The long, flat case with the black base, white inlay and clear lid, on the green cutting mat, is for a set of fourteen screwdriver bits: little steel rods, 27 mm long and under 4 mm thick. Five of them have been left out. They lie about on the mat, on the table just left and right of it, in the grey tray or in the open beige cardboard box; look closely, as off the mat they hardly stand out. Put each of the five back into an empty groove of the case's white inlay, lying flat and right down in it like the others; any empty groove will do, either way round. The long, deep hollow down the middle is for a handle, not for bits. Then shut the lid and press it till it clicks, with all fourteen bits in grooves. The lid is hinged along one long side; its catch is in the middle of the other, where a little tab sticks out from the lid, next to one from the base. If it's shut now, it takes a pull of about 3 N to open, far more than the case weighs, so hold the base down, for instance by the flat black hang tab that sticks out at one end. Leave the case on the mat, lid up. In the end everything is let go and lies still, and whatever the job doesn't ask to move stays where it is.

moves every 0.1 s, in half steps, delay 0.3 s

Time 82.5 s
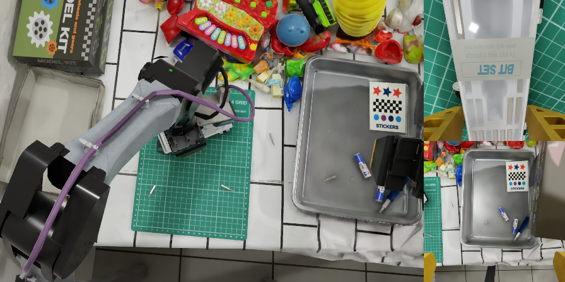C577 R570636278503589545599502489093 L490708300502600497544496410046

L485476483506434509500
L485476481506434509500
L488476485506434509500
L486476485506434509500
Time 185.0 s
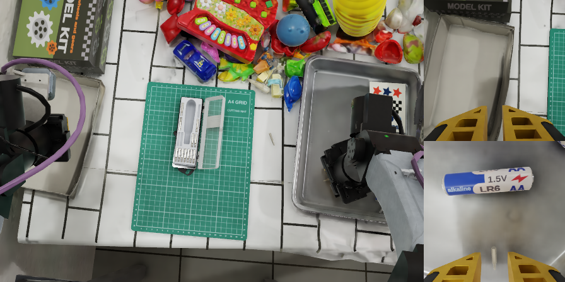C577 R563710280499600499533499406017 L440671297500587549600501499008

R498514494494500500500
R500500500500500500500
hold
hold
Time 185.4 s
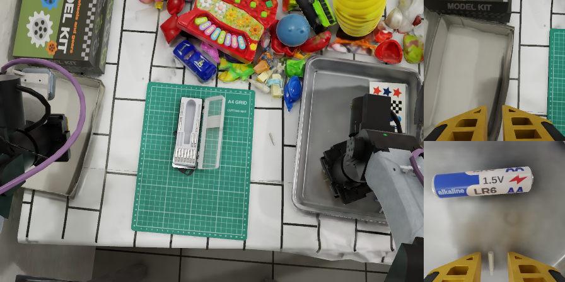C577 R563711280499600498533498406017 L440671297500587549600501499008

hold
R500500500500500500483
R500502500500500500483
hold
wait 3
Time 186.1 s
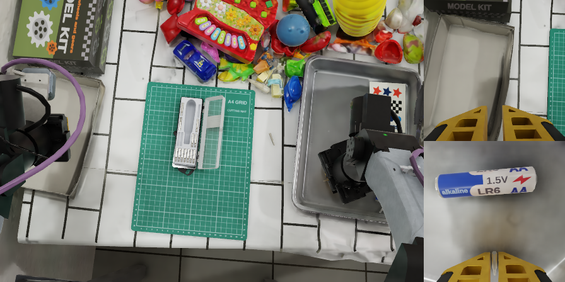C577 R563711280499600499533499406002 L440671297500587549600501499008

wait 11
R496480499499492498499
R492458502501484496499
R463430516502468491499
R438402533507456486499
R421396552515450486499
R423406552517456485499
R434422538513462486499
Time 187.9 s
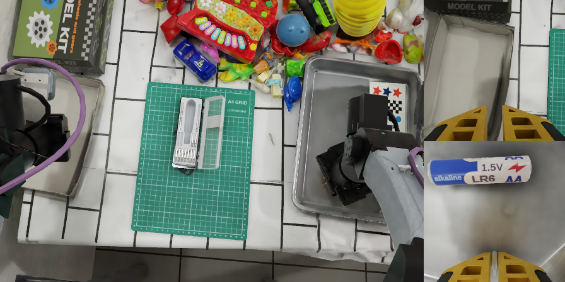C577 R558708280501600495543495410002 L440671297500587549600501499008

R434434538511464487499
R428442542513464488499
R427452544511464489499
R424462543511464487499
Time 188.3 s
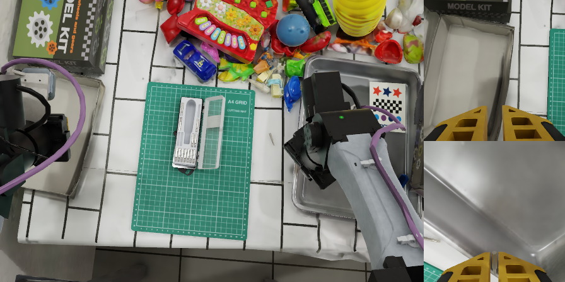C577 R545698287505600502563498422002 L440671297500587549600501499008

R423466543511464487499
R423464545513464488499
R421466546514464490499
R420468548514464492499
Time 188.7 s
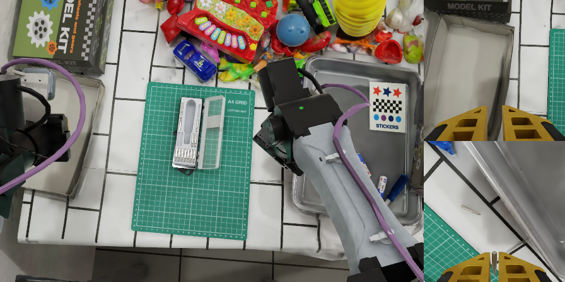C577 R534695292508599507575499433002 L440671297500587549600501499008

R419470546514464492499
R415474547516462492499
R413474546516462492499
R413476546517462493499
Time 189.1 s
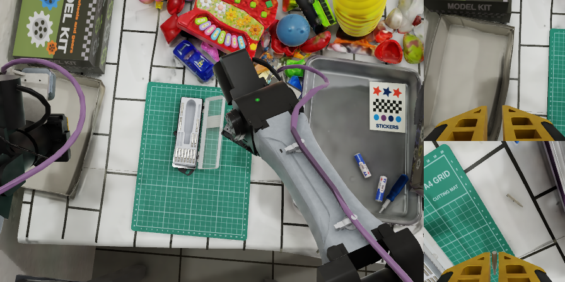C577 R520693298509599513587499450002 L440671297500587549600501499008

R411480546519462495499
R410482545519462495499
R407484547522462496499
R408492545523464500499
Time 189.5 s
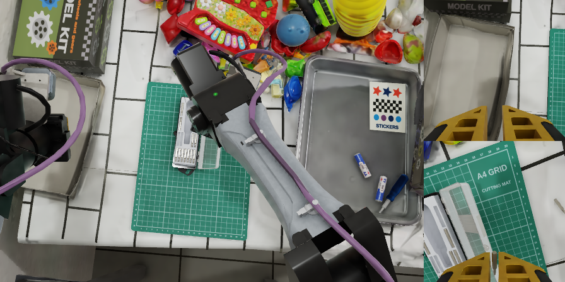C577 R507694303509598518594498467002 L440671297500587549600501499008

R417496539523470502499
R429496536521476503499
R445494525520484505499
R457490518520490505499
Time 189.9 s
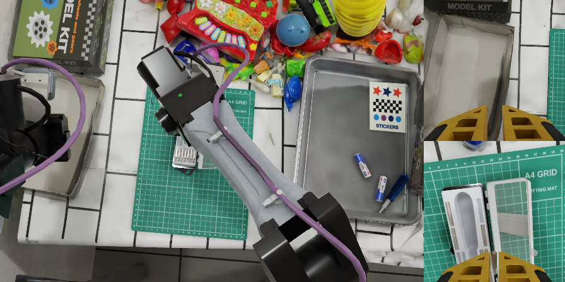C577 R497698305508598521599495484002 L440671297500587549600501499008

R466488511518494506499
R474492503516496504499
R476488502516498504499
R476484504516498506499
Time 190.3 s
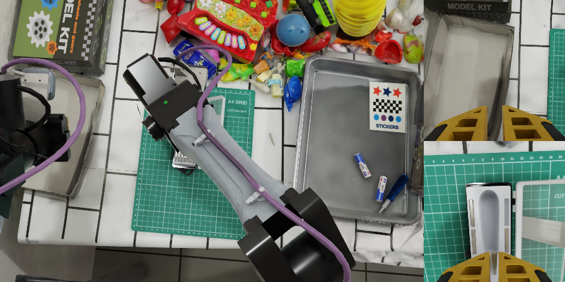C577 R493701305507597523599496489002 L440671297500587549600501499008

R475478507518498506499
R473474507519500507499
R473468509519500507499
R474466511517502508499
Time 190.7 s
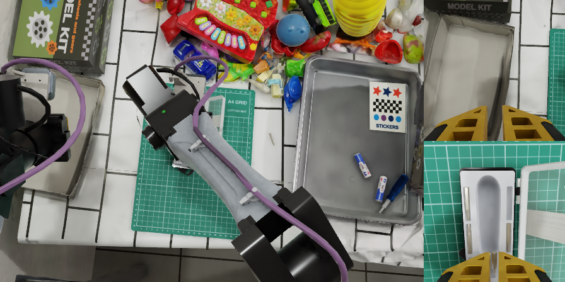C577 R493705302508597522599494491002 L440671297500587549600501499008

R474466511515502510499
R474464511515502510499
R474466511515500509499
R474466511515500509499
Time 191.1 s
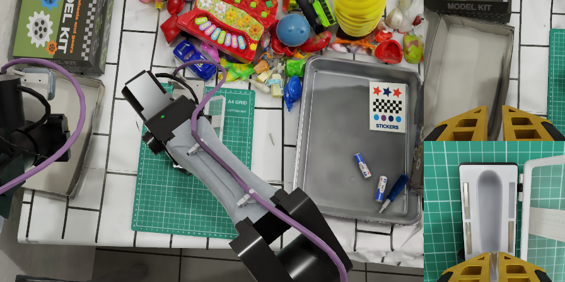C577 R493706302508597523599493491002 L440671297500587549600501499008

R474466511515500509499
R478466510513500509499
R485468512512502507499
R493474512509502504499
R498486509
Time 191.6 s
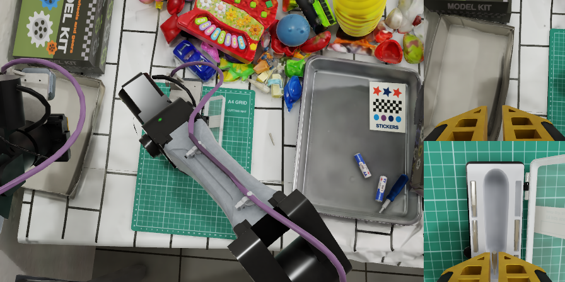C577 R490705302506596526600496491002 L440671297500587549600501499008

R501496504
hold
hold
hold
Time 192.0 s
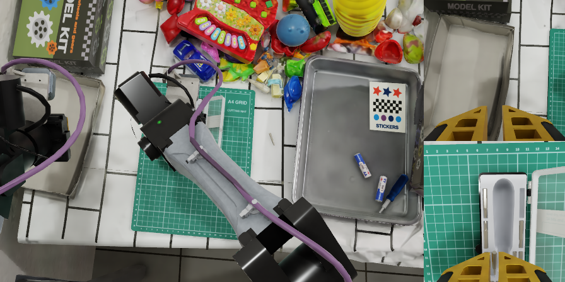C577 R489702303505595530599498490002 L440671297500587549600501499008

R497504497
R494508493498502501499
R494510491
R495512491
R498514492496502499499
R500514494
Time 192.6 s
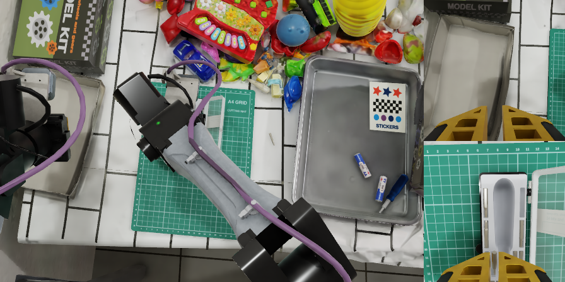C577 R489702303505595530599498490002 L440671297500587549600501499008

R503514495
R503514495
R503514495
R503514495
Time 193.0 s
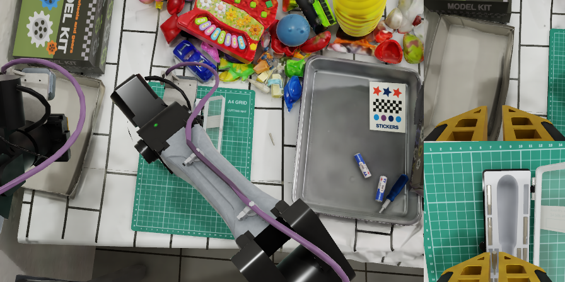C577 R488702302505595530599498489002 L440671297500587549600501499007

R503514495
R503514495
R503514495
R503512495
R503512495
R503512495
R501510496
R501506498
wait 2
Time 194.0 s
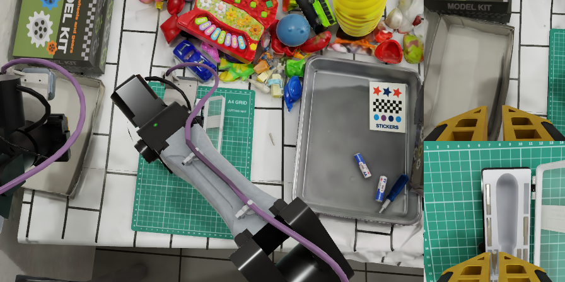C577 R488703302505595529599498489002 L440671297500587549600501499007

hold
R499504498
R501508498
R501512498498500499499
R503516497
R501516498497500497499
R501512498
R502510499
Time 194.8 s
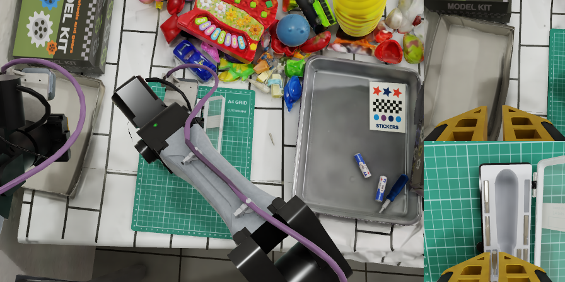C577 R489705301506596528599497489002 L440671297500587549600501499007

R500500500
hold
hold
hold
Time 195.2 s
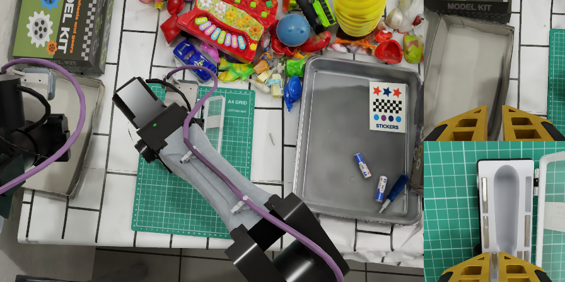C577 R489706301507596527599496489002 L440671297500587549600501499007

R500494500
R500488500
R500490494500498500499
R501492487498498499499
R500492485
R501492481495498497499
R500496484495498497499
R500500484495498497499
R500500484495498497499
R500500484495498497499
R500500485495498497499
R500500485495498497499
R500500485495498497499
R500500485
R501500487
R501500489
R501500489
R502500491
R502500491
R502500493
R503500495
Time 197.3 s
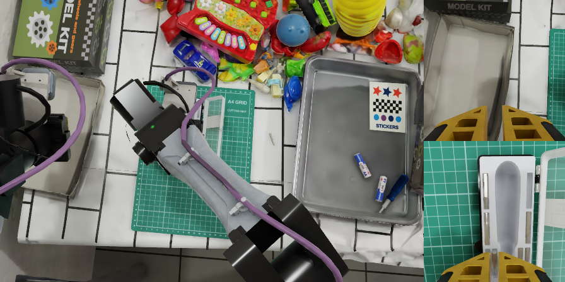C577 R488706300507596527599495490002 L440671297500587549600501499007

R503500495
R503500497
R503500497
hold
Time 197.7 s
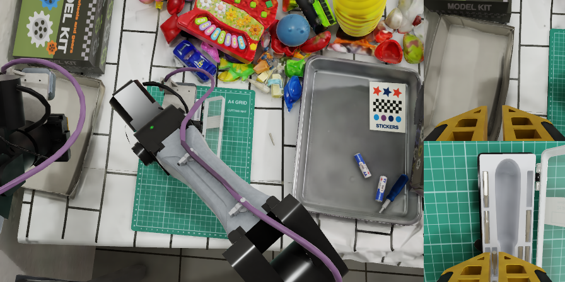C577 R489706300508596526599495490002 L440671297500587549600501499007

R502494499
R502488499502500501499
R500488500
R501488502502500501499
R501488502
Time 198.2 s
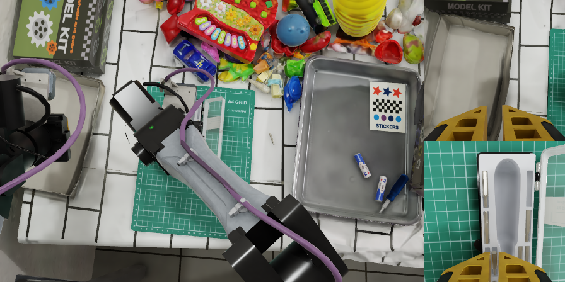C577 R489706299508597525599494490002 L440671297500587549600501499007

R500488500
R500492500502498499499
R501498502
hold
hold
R501496502
R501496502
R499496502
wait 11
R499498504
R499498504
R499498504
R499498504
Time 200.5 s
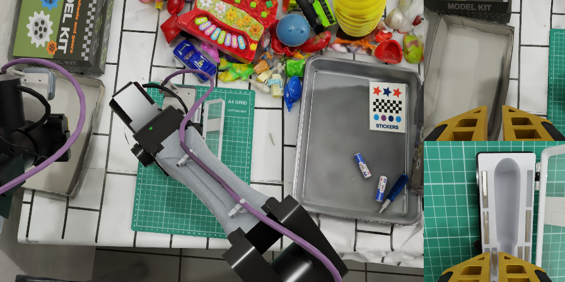C577 R489706298508597524599494491002 L440671297500587549600501499007

R499498504
R499498504
R499498504
R499498504
R499498504
R499498504502502499514
R499498504502502499507
hold
R499498504
R499498504
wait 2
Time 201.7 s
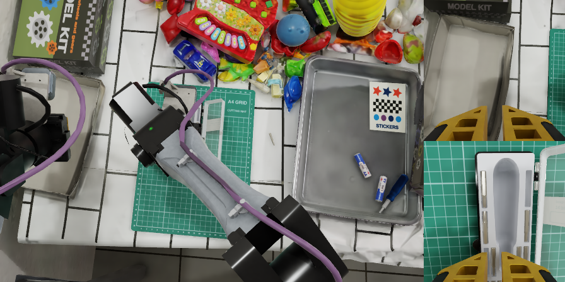C577 R489706298508597524599494491007 L440671297500587549600501499007

R505476503499496502500
R511454503496494501500
R549426504488484503510
R582402505483478507510
R603410508483476507506
R608434502483476505500
R596466489480472501500
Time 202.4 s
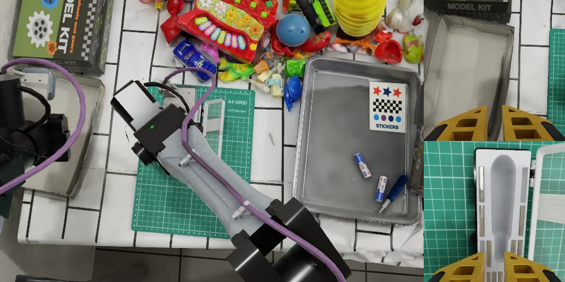C577 R491702298508597522600493496014 L440671297500587549600501499007

R567492478479476499500
R568506474477476500500
R577508478478476502500
R592508482478476504500
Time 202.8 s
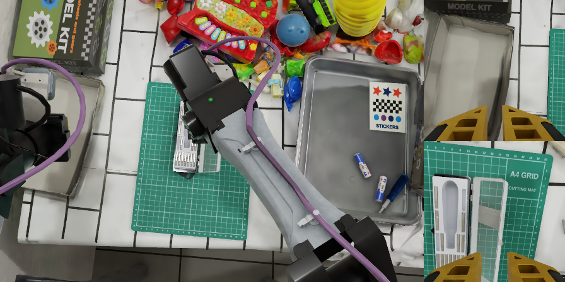C577 R508691301504598517600496505016 L440671297500587549600501499007

R574502484484480502500
R564514483485480504500
R555524481485478504500
R553532482485478504500
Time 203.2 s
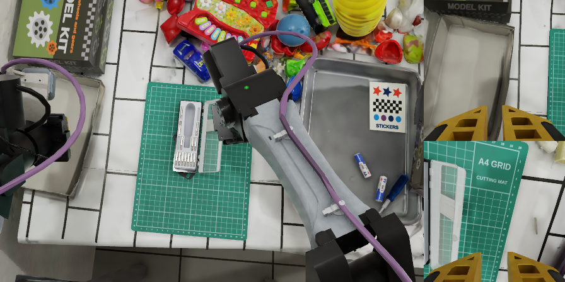C577 R521694301504600509599495512016 L440671297500587549600501499007

R551530491486482504500
R538524494491486505500
R522528496493488506500
R513536494491490506500
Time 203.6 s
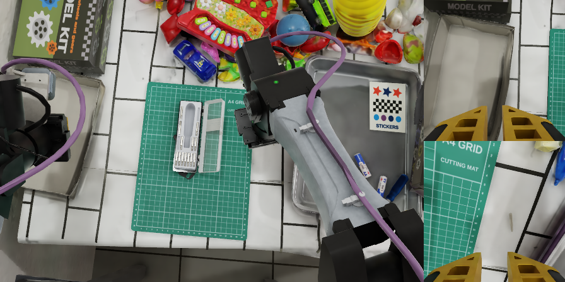C577 R529697299504600503598496521017 L440671297500587549600501499007

R510536497493492506500
R508536500493494504500
R508540498491496505500
R510544497491496505500
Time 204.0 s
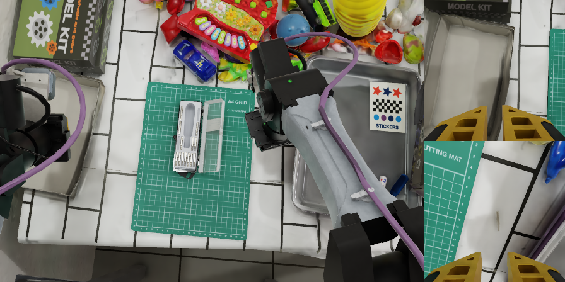C577 R532699298503600502596496527017 L440671297500587549600501499007

R511544495488496503500
R511540495490498503500
R507534496491498505500
R507528496493500504500
